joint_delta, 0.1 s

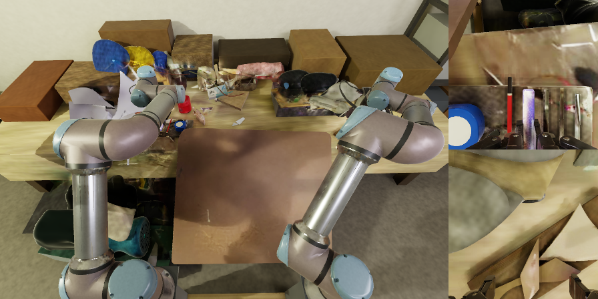R joints 54 -43 60 -113 -86 145, 741 -660 77, 10 0 -99, -1 -100 -1, 88. L joints 86 -44 62 -108 -90 2, 785 383 68, 0 0 -100, 10 100 0, 14. Camera -108 36 922, 63 1 -78, -1 -100 -2

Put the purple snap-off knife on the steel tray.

L500509511482500500486
